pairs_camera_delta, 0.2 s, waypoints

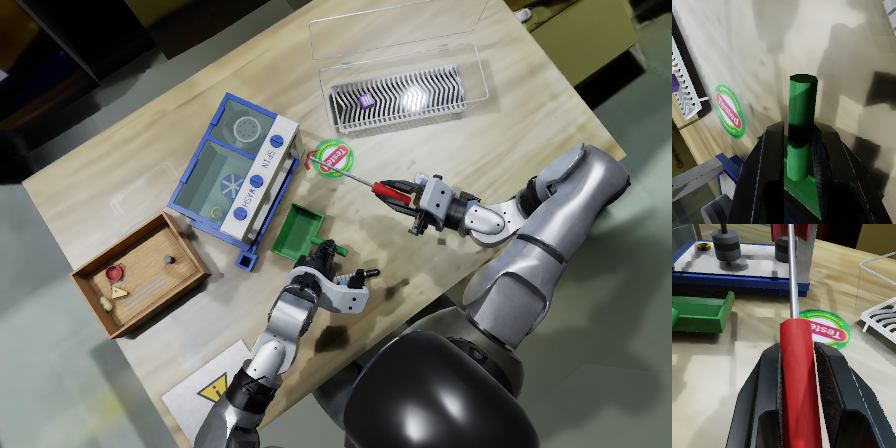R 77 -53 775, -90 -33 29, 37 -92 9, 17. L -8 42 794, 30 -51 81, -26 77 58, 13. Camera 835, 0 -16 -99

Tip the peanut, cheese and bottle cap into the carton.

R: position x=+0 y=+0 z=+0 grip=-17 | L: position x=+0 y=-7 z=+3 rotation rx=+1.9 ry=-1.6 rz=+0.7 grip=-13
